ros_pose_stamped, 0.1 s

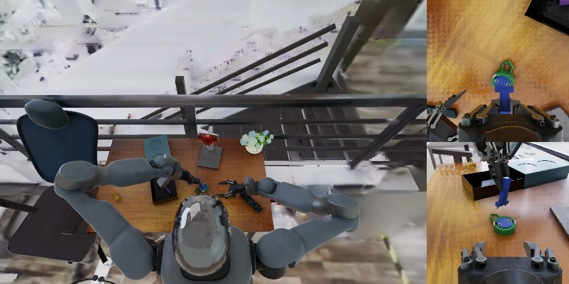R 392 -47 41, 19 83 -53, 97 -23 0, 65. L 418 64 95, 13 -48 -87, 79 58 -20, 18. Camera -94 -32 1268, 55 1 -84, -1 -100 -1
right_pose: {position: {x: 0.3922, y: -0.0468, z: 0.0405}, orientation: {x: -0.684, y: -0.543, z: -0.381, w: 0.304}}
right_gripper: {position: 0.0650}
left_pose: {position: {x: 0.4175, y: 0.0644, z: 0.0952}, orientation: {x: 0.416, y: 0.872, z: -0.196, w: 0.168}}
left_gripper: {position: 0.0177}

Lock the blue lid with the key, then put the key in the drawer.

right_pose: {position: {x: 0.3731, y: -0.0787, z: 0.0403}, orientation: {x: -0.710, y: -0.517, z: -0.382, w: 0.288}}
right_gripper: {position: 0.0656}
left_pose: {position: {x: 0.4226, y: 0.0744, z: 0.0973}, orientation: {x: 0.369, y: 0.893, z: -0.205, w: 0.154}}
left_gripper: {position: 0.0000}
